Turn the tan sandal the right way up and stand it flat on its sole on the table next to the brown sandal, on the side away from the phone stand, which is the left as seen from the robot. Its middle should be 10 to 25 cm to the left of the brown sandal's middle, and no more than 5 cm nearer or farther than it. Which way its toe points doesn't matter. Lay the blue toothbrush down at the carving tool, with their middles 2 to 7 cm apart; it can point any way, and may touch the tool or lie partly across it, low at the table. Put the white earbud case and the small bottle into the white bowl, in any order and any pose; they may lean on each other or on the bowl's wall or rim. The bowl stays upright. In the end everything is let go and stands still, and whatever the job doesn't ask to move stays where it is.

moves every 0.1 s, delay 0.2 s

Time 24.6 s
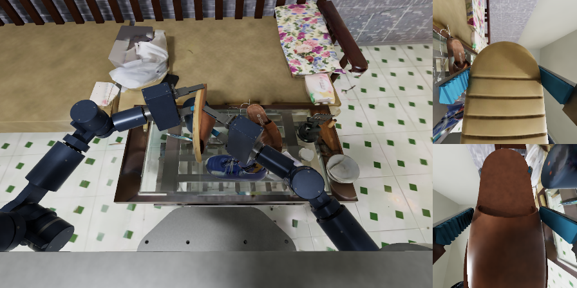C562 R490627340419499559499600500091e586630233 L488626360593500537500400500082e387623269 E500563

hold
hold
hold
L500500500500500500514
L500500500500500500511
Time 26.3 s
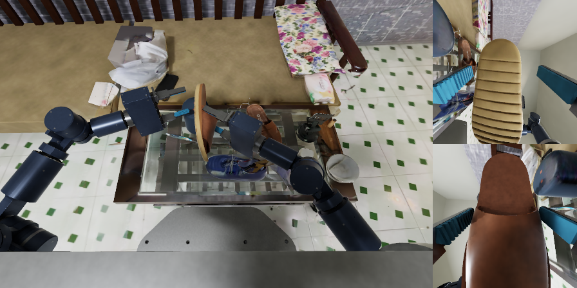C562 R492630344417514554520598506090e587629241 L472627354592506540503400508093e375623262 E500563

R512511523506495474500 L486526502482492515490
R512512522507494474500 L486526503482492515492e493492511
R512514521507494474500 L486524503482492515491
R512515521506494475500 L486524503481492515492
R511516520506494475500 L487524503481491514490
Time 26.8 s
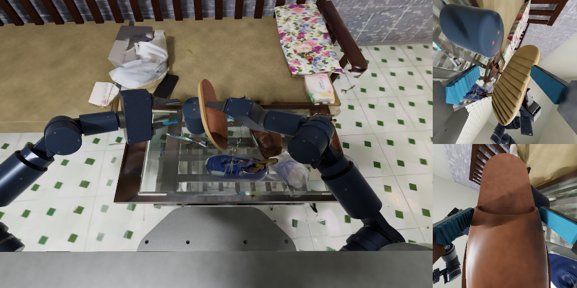C562 R499637356427547549563575521090e589624262 L464642355578545544522415548067e366618265 E500563

R512516521506494474500 L488523503480491514492
R512515521506494474500 L488523503480492514491
R512515521507494475500 L487522503480492514492
R510516518506494475500 L487522502480492513490
R509517516506494474500 L488522503480492513492
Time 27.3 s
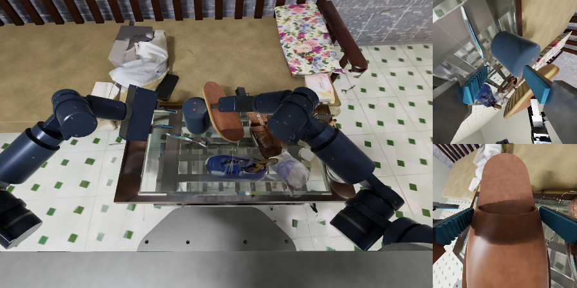C562 R505646367451572549587534537090e586614279 L457655356555578530529449581050e375613279 E500563

R505522510506495477500 L489521503481492513492
R502526503505496480500 L490518502482492512493
R501531500503497488500 L494512501488495508500
R500534500501499496500 L497505502493497504500
R500526500 L498503501497498502500
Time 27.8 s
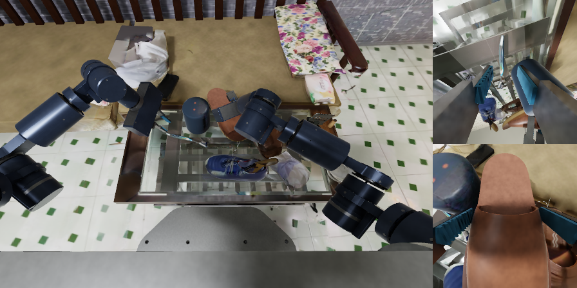C562 R507659372476581554589496546090e578607285 L452666357533594507523484596035e386603293 E500563

R499516500 Le505502499
R499507501
hold
hold
hold
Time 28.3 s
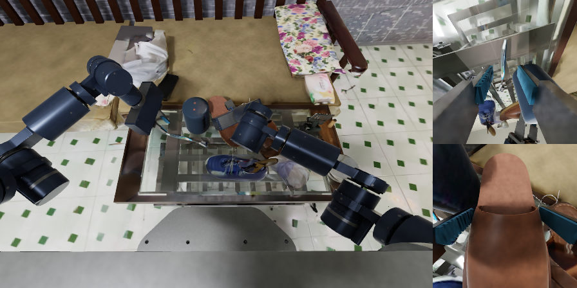C562 R508668371477582553589495546090e576608283 L450667357531595505522488597035e390601295 E500563

R501506500501500501500
R500511499502500501500
R501516499503500501500
R500519500503500501500
R501516499
R501510499
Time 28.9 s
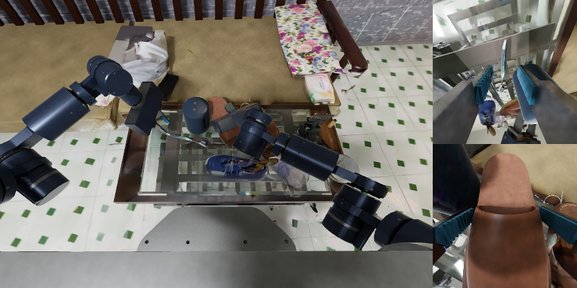C562 R508674372476579556589495545090e577610281 L450667357531595505522488597035e390601295 E500563

R499504500500500500514
hold
hold
hold
hold
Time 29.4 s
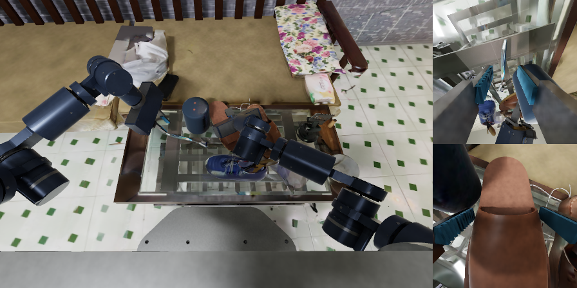C562 R508677371476579556589495545092e576611279 L450667357531595505522488597035e390601295 E500563

hold
hold
hold
hold
hold
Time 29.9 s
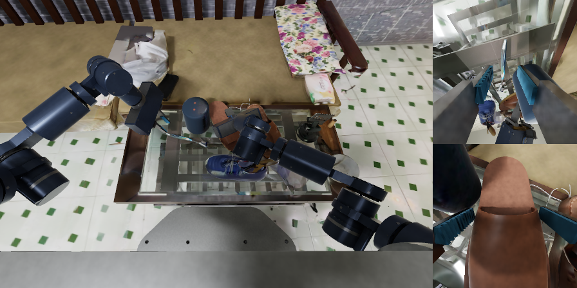C562 R508677371476579556589495545092e576611279 L450667357531595505522488597035e390601295 E500563

hold
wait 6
R500493500 L503505500
R501486500 L504511500
R501473500 L509522499
R502462500 L513531499500501500500
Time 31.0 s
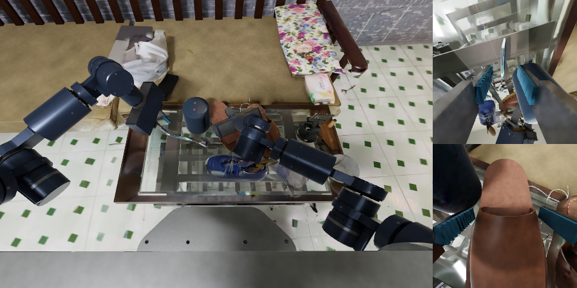C562 R508674371476579557589494545092e578611280 L452669357532595505522487597035e391602295 E500563

R516463491 L512528499
R532469482 L509523500
R538478478 L507517500
R538482478 L505511500
R528488485 L503505500500500500465
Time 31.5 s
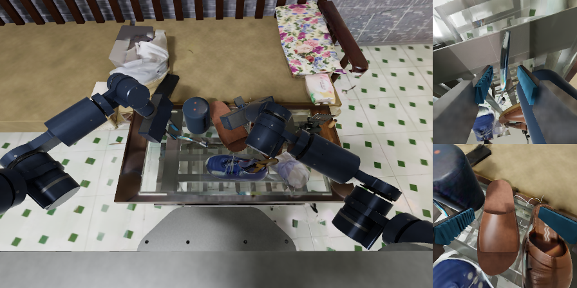C562 R518656365476579557589495545092e587613280 L457683357532595505523488597035e397603294 E500563

R517493491 L501501500500500500465
R508498495 L500500500500500500485
R502500499 L500500500500500500494
L500501500500500500494
L500500500500500500494
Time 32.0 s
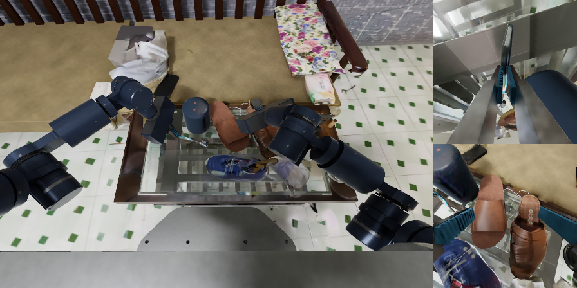C562 R527652361476579557589494545092e596617277 L458684357532595505523487597007e398603294 E500563

hold
hold
L500501500500500500514
L500501500499500500514
L499500500499500500507
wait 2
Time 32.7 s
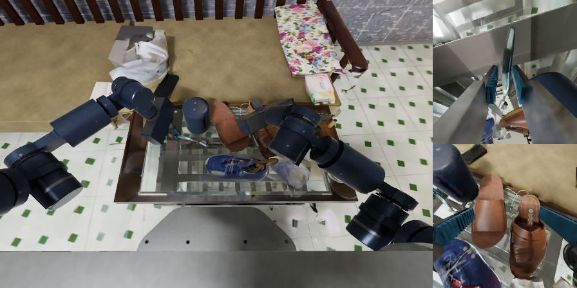C562 R527652361476579557589494545092e596617277 L457685357531595504523489597020e398603294 E500563

hold
L500501500
L501503500
L500503500
L500502500
L500501500500500500480
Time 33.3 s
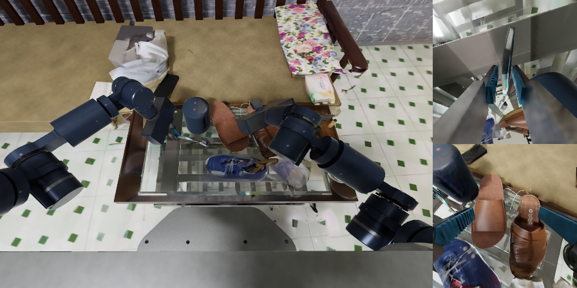C562 R527652361476579557589494545092e596617277 L457685357531595504523488597020e399603294 E500563

L500500500500500500480
L500500500500500500489
L500500500500500500489
L500500500500500500489
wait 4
R507502498498503501500 L500494500
R513503495496506501500 L500488500
R527507489492513501495 L497478498500499500490
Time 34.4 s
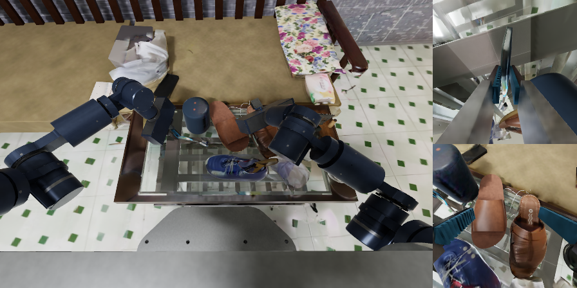C562 R528652360477579557590495543092e596617276 L458685357531595504523489597012e397604294 E500563

R539510483488518501495 L494469496500497501490
R545511480486521502494 L477478485500491501490
R549512479485523502495 L462488474501485501490
R550513478485523502494 L454496479500483503490
R550512478485523502495 L453496489500482503490
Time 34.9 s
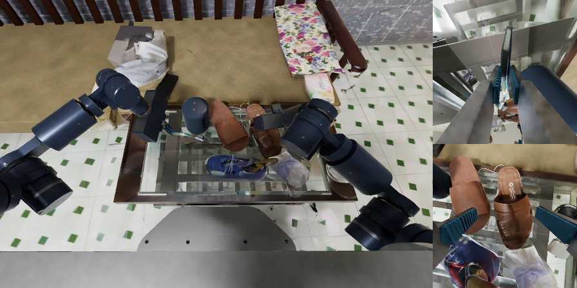C562 R550657352492590543599504510083e597619274 L449673351530595509509488599012e389607289 E500563

R550512478484523502494 L453495506500481502490e484509484
R549512479484523502495 L453496520500482502490e493502494
R546511480486522502495 L464503521500486501490
R543510481487520501500 L475511517500490501490
R529507488491513501500 L488513509500494501490
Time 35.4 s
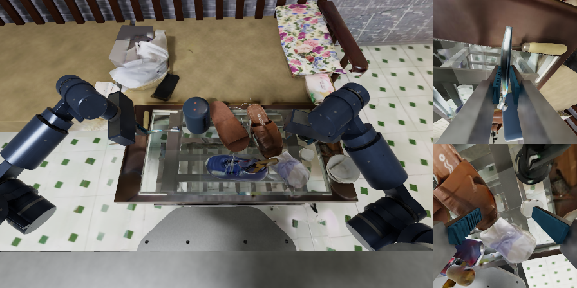C562 R576664339501599515593504464070e601620273 L425671355523596517477488597012e378613281 E500563

R517504493495508501500 L498514502
R508501497497504500500 L500508500
R502500500 L500502499
hold
hold
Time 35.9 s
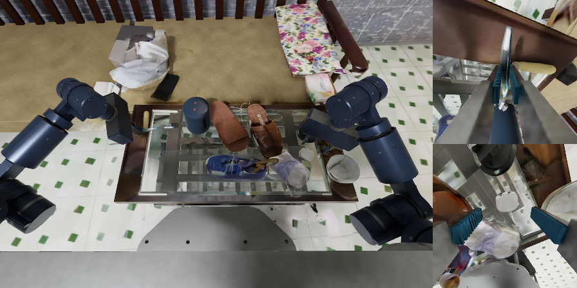C562 R586666336502600505587501451069e605619274 L422676357520596518472488595012e378613280 E500563

hold
L499504500
L499508500
L500512499500501499490
L500515499
L499512499
L500508500
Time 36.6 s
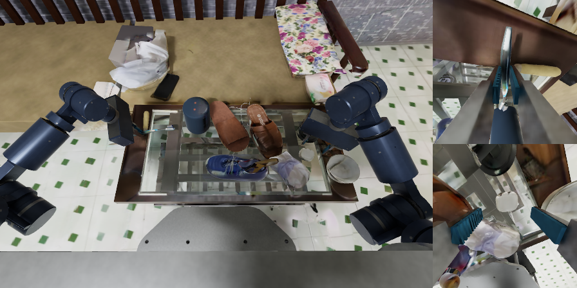C562 R586666336502600505587501451069e604619274 L422681357521596518473488596012e378614280 E500563

L500504500499500500514
L500501500500500500513
L500500500500500500507
hold
hold
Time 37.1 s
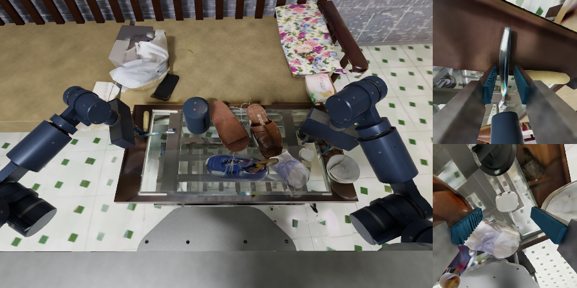C562 R586666336502600505587501451069e605619274 L421684357521596518473488596025e378614279 E500563

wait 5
R500506500 L500493500
R501512500 L500486500
R502523501 L499472500
R503533502 L497460500
R503530501 L480458496
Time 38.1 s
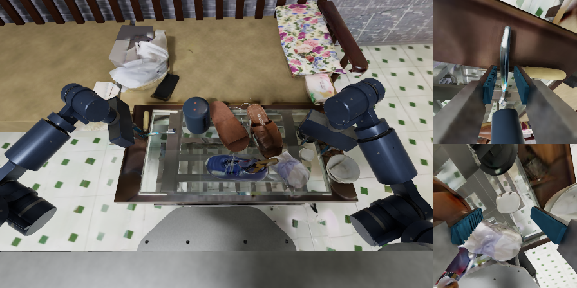C562 R586672336501600505587501451069e605620273 L421677356521596517473489596025e376613280 E500563

R502524501 L465460491
R501517501 L462464490
R500512501 L463468491e481493495
R500507500500500500460 L474478494e489496496
R500501500500500500460 L485487496
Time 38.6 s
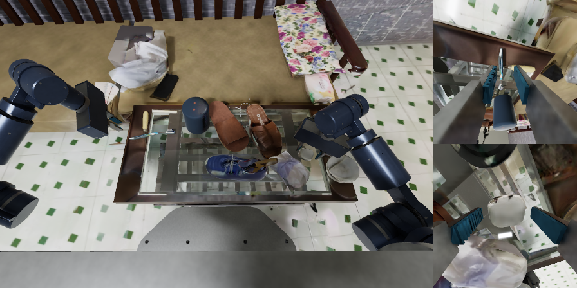C562 R586684337502600505587501451069e606621270 L405656352521596517473489596025e367608280 E500563

R500500500500500500460 L493494499
R500500500500500500460 L498499500
R500500500500500500460
hold
hold
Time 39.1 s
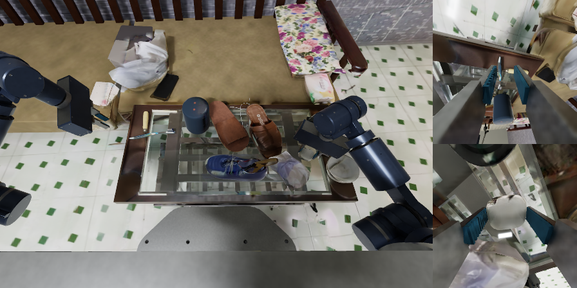C562 R586684337502600505587501451053e606621270 L401652352521596518472489595025e364607279 E500563

hold
R500494500
R501489500
R500477500
R500465500
R503462499
R505463497
R520478485
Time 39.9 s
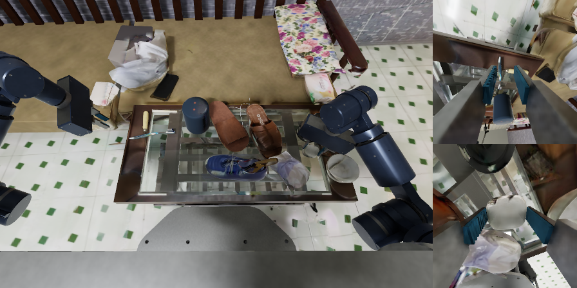C562 R587671336502600505587500451053e608621271 L401652352521596518472489595025e364607279 E500563

R534492474
R541499468
R543500467
R536506472
R528511478
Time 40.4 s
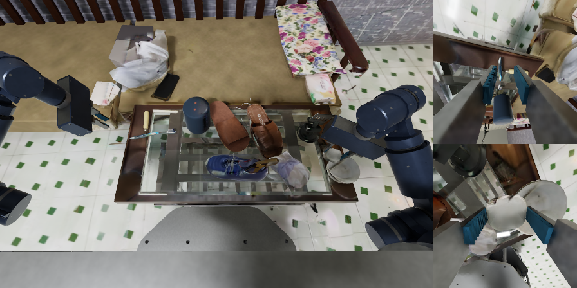C562 R605664324502600505587501451053e616622264 L401652352521596518472489595025e364607279 E500563

R514513489
R504513497
R500507499
hold
hold
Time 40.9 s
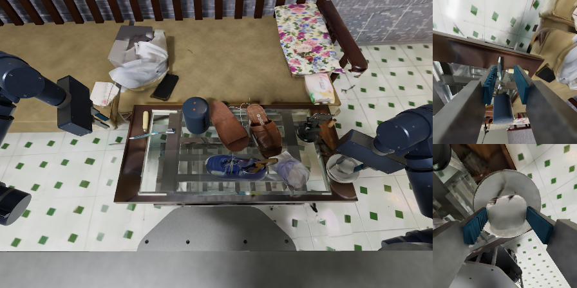C562 R612670318502600505587501451053e623624255 L401652352521596518472489595025e364607279 E500563

hold
R500506501
R501511501
R501516501
R500519501
R500515500
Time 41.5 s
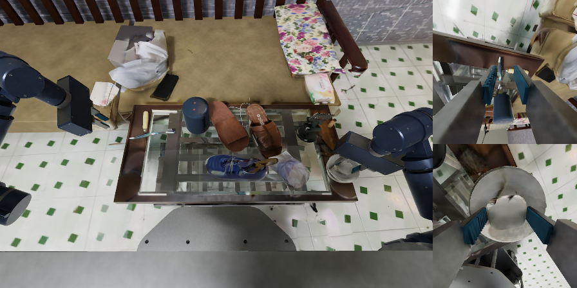C562 R612674319502600505587501451053e623625254 L401652352521596518472489595025e364607279 E500563

R500510500
R500505500500500500514
R500501500500500500508
hold
hold
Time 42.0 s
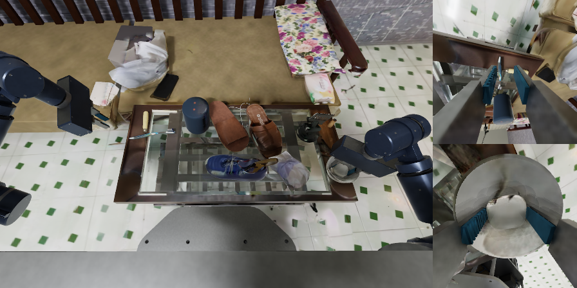C562 R612679319502600505587501450061e623625252 L401652352521596518472489595025e364607279 E500563

hold
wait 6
R500493500
R500486500
R501474501501499500500
R501464503502498500500
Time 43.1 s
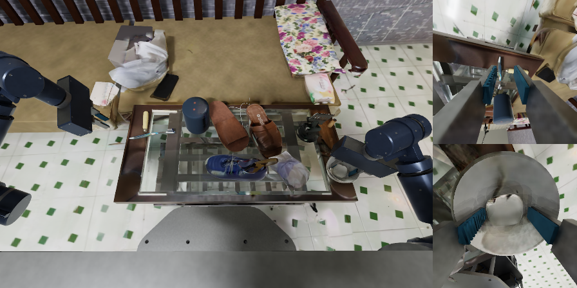C562 R612677318502600505587500451060e623625252 L401652352521596518472489595025e364607279 E500563

R505476516507490499500
R508490529512483499500
R510497534515480500494
R511500536517478499494
R512501536517479499495
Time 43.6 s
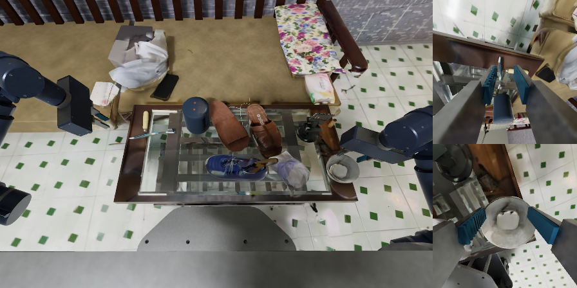C562 R615666330500597522596506474055e629622254 L401652352521596518472489595025e364607279 E500563

R511502537516478500500
R511502537516478499500
R511501536516479499500e560456491
R511501534516479500493e585419503
R517500531515480499493
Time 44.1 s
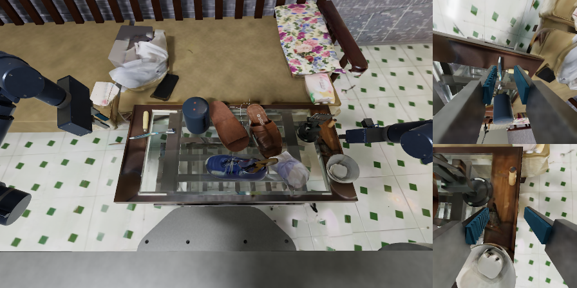C562 R618666351484585549598507521050e644611249 L401652352521596518472489595025e364607279 E500563

R515499522510487499500
R515499517507492499500e519441527
R510497510504497499500
R504496504
hold
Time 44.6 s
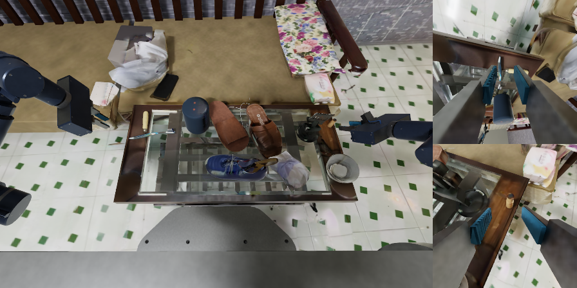C562 R623666362472576558590500543043e667579257 L401652352521596518472489595024e364607279 E500563

hold
R499505503
R497510507501501501500
R495519514502503501500
R493527519502503501500e485517518
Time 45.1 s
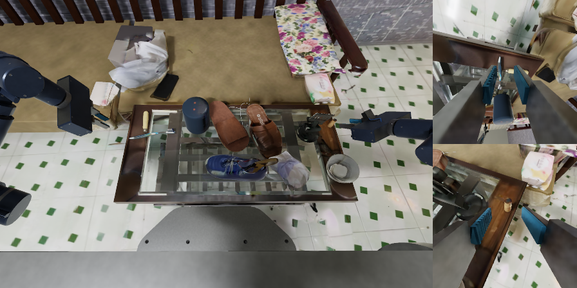C562 R622669363472576559591500542043e666580259 L401652352521596518472489595024e364607279 E500563

R491524516e486511520
R493518515501501500500
R494512512
R495510507e493499513
R498505504500500500460e497495510
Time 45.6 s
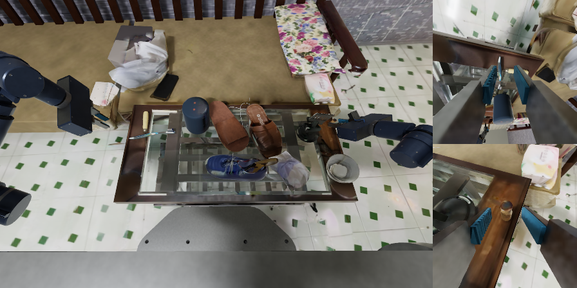C562 R619680371474574562592501539043e660586266 L401652352521596518472489595024e364607279 E500563

R500499502501499499460
R500499501501500500477
R500500500500500500484
R500500500500500500484
R500500500500500500484
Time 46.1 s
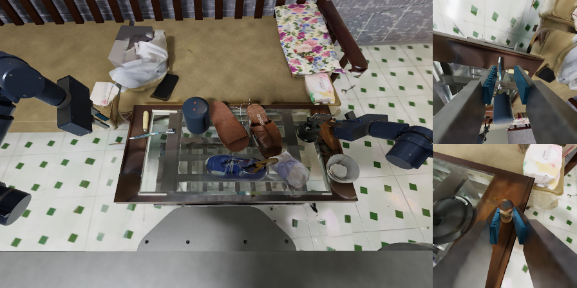C562 R618682372474574562592500539017e658586268 L401652352521596518472489595024e364607279 E500563

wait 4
R501494500
R500488501
R500476499
R500466496499500500490
R499472478491500497490e514470498
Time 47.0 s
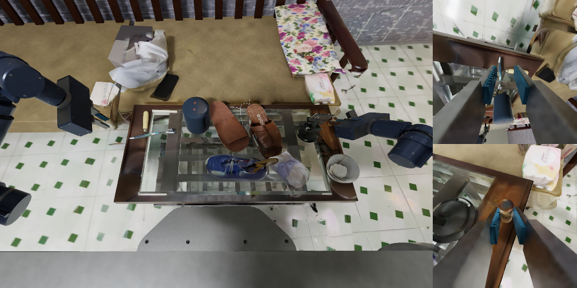C562 R618676371474575561592500539017e660583268 L401652352521596518472489595024e364607279 E500563

R497482461485500494490e511473498
R496486452482500492490
R494490447480500491490
R493490447480500492490
R493490447480500492490e496506504
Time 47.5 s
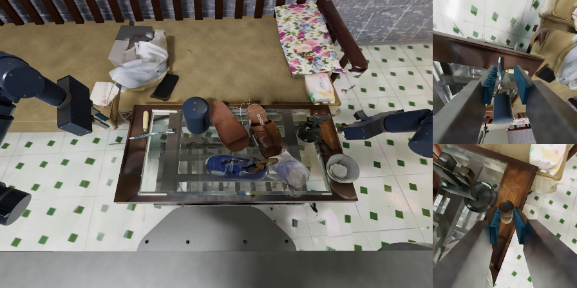C562 R616666350484591538592500539017e665572267 L401652352521596518472489595024e364607279 E500563

R493490446480500491490e493513506
R491493443479500492490
R493498456484500494490
R495505467488500495490
R498511482493500497490e492521501
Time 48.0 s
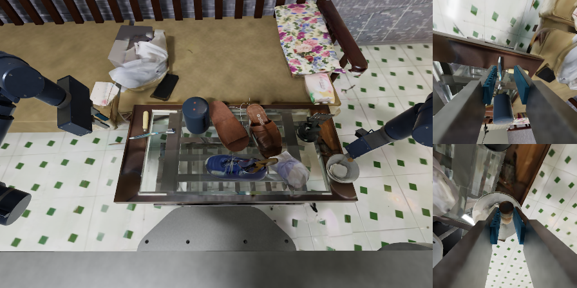C562 R613662323498600503592500539017e662574271 L401652352521596518472489595024e364607279 E500563

R499513497e494525495
R499509498
R499502499
hold
hold
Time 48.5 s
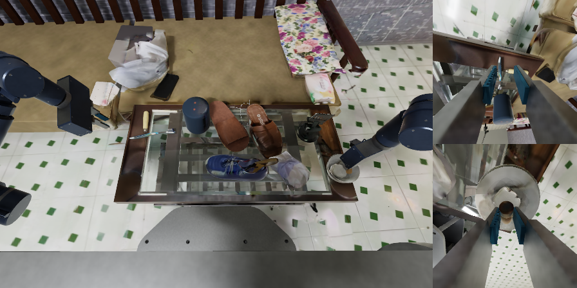C562 R612667317501600496592501539017e659580272 L401652352521596518472489595024e364607279 E500563

hold
R501507502
R501514503
R501514501
R500512500
R500506500500499500518e498509497
R500501500501499500518e499507497
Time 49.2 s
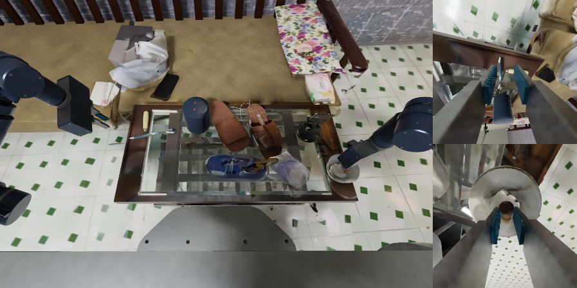C562 R612672319501600497592500538017e659581272 L401652352521596518472489595024e364607279 E500563

R500501499500500500511
R500500500
hold
hold
hold
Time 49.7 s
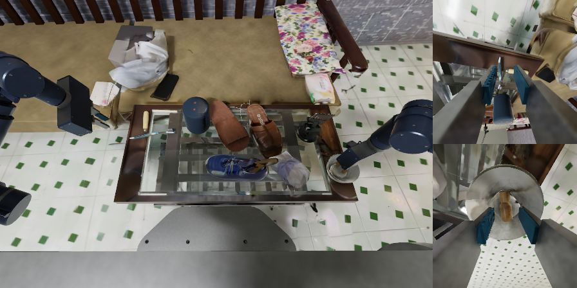C562 R612672319501600497592500539035e658582272 L401652352521596518472489595024e364607279 E500563

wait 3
R500494500
R500487500
R499472499
R499459498
R496455494e502498498
R494455491e500503499
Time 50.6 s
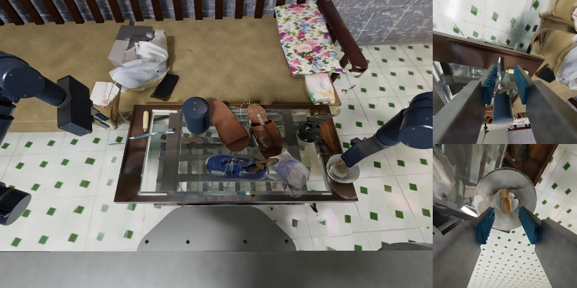C562 R612661318501600497592500540035e659580272 L401652352521596518472489595024e364607279 E500563

R495470492
R497482496
R498492498
Re498506499
Re498506499
